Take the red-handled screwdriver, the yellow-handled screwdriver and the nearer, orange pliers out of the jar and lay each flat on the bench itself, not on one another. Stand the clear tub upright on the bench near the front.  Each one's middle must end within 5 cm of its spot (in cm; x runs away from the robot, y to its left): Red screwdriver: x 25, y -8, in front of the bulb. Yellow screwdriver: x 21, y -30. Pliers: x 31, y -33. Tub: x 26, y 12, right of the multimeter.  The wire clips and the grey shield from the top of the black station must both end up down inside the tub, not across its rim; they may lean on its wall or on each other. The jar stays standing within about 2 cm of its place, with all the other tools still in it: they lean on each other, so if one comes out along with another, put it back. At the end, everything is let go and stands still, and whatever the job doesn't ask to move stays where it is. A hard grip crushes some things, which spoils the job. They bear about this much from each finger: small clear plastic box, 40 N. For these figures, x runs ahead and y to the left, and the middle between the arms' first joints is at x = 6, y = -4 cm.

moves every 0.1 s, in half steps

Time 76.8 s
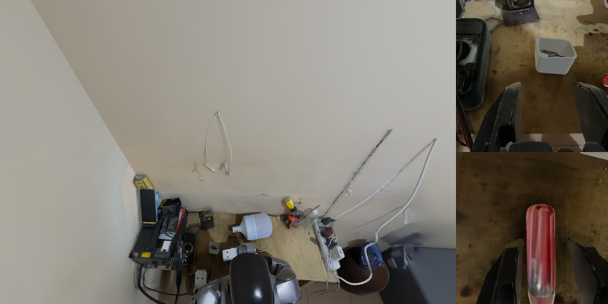C547 R504776323459591509483483597032e559740303 L474754308507543590600501491036e486715228

R503502499495506502500
R503502499495506502500
R503502499496504500500
hold
hold
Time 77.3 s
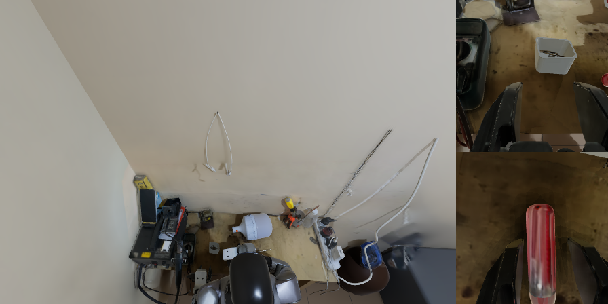C547 R504776323458591508485485598032e559740303 L474754308507543590600501491036e486715228

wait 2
R502488501
R500476500
R507454508506504507500
R512440517511506514500
R534426536522514528500
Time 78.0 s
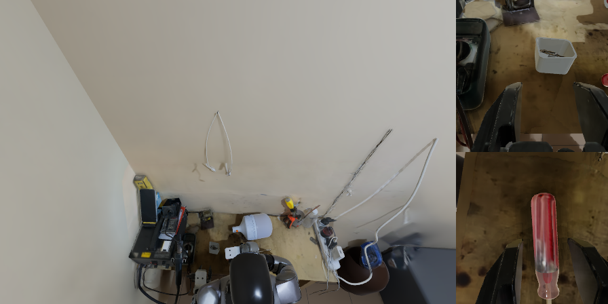C547 R507770322456590507489487599032e562739303 L474754308507543590600501491036e486715228

R547418551531522541500
R556414560535524548500
R554408563539522549500
R560412564539522545500
R568418563538526540500
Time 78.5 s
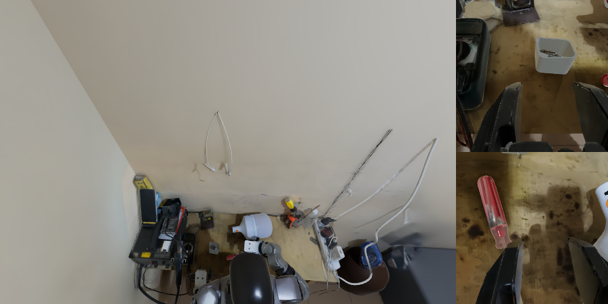C547 R521757332435569532516471594032e574740285 L474754308507543590600501491036e486715228

R576422563543534531500
R586426561546544524500
R593430560549550519500
R601434559547552518500
R602438555547552518500
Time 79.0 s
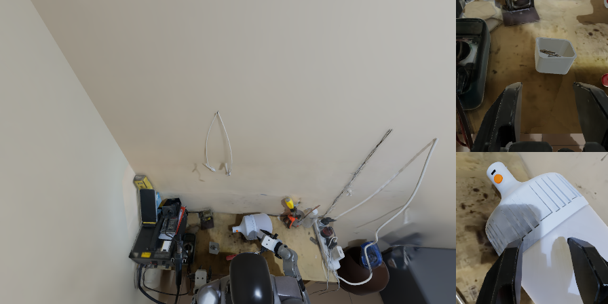C547 R541745344444543571553453570032e573741270 L474754308507543590600501491036e486715228

R603442549543552516500
R604444543541550517506
R606444537540548519506
R607446531539548521510
R606448524537548520508
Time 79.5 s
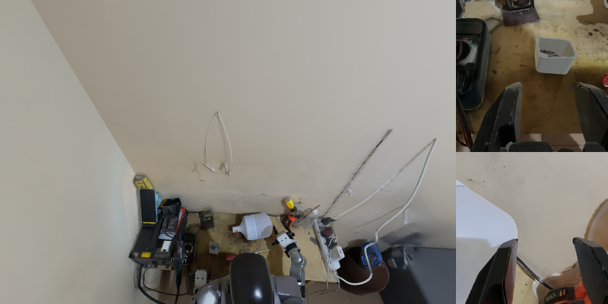C547 R564736353474513596581450529042e567743266 L474754308507543590600501491036e486715228

R597448519535544519510
R590452516533540518507
R565462508527528513506
R544470505518520509500
R521478503512510503500
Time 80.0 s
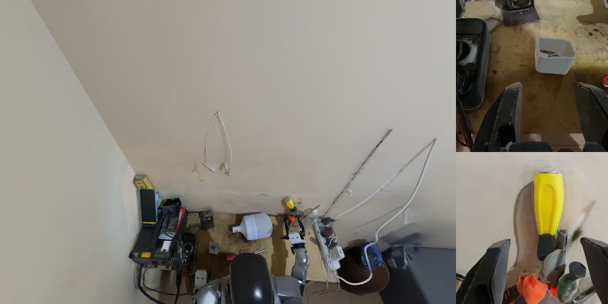C547 R580729356497495600590457500052e563745269 L474754308507543590600501491036e486715228

R506484501508504502500
R500490500
R496488500
R497488501
R496486500
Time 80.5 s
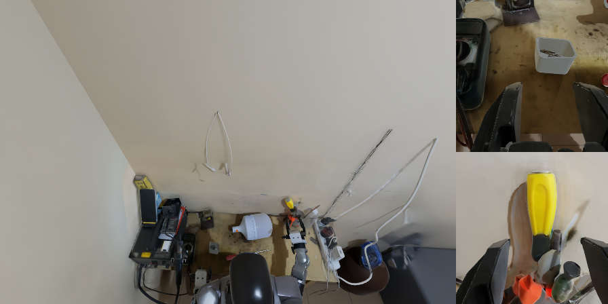C547 R581729356499494600591458498052e563745270 L474754308507543590600501491036e486715228

R496488500
R496490500
R497494501
hold
hold
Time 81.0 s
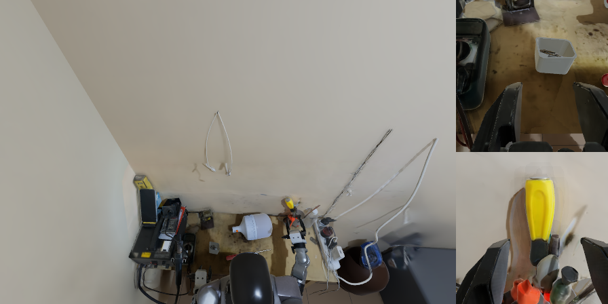C547 R580728356499492600590457498052e563745270 L474754308507543590600501491036e486715228

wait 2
R499498515
R499498530
R500502560
R503508579494502499500
R504510575494502499500
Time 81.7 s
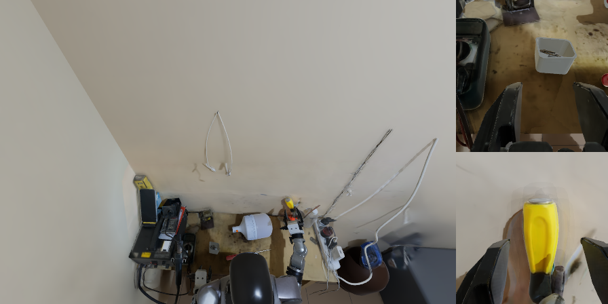C547 R579724367497489599591458498052e565745280 L474754308507543590600501491036e486715228

R505516560492504498500
R505516545494504499500
R504512539494502499500
R502510523496502498460
R502506510496502498460
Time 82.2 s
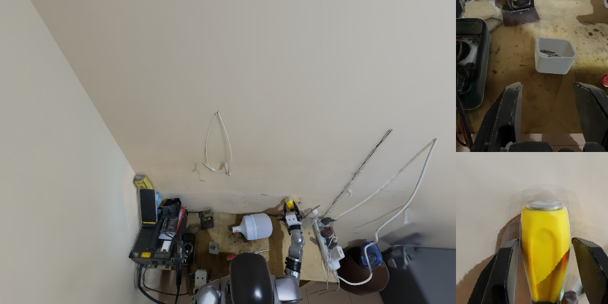C547 R579726375498491600591458498039e566744288 L474754308507543590600501491036e486715228

R501504503499502497461
R501502503498500499472
R502502501498500499472
R502502501498502499472
R496490503
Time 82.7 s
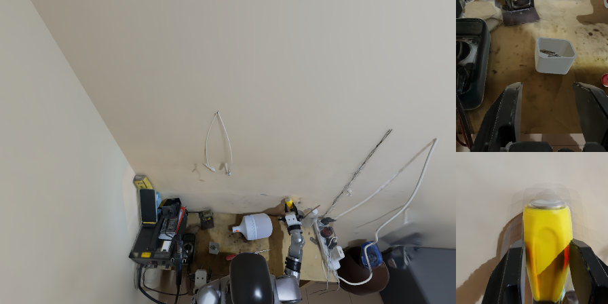C547 R579726376498492600591458498028e566744289 L474754308507543590600501491036e486715228

R490476502501500498490
R480456500
R471442500505498498490
R463424498507498499490
R459414498507496499490
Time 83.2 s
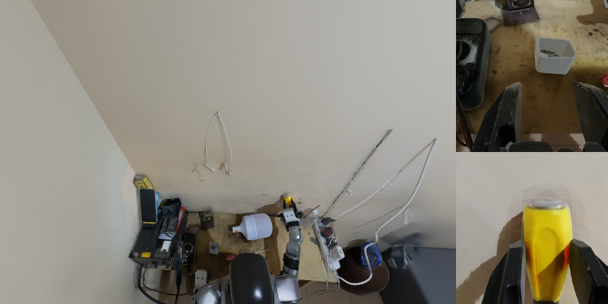C547 R575715376498490599591458498028e565742293 L474754308507543590600501491036e486715228

R453402497507496499490
R450400498505496498490
R450402498504498500490
R453408497503498499490
R465436499
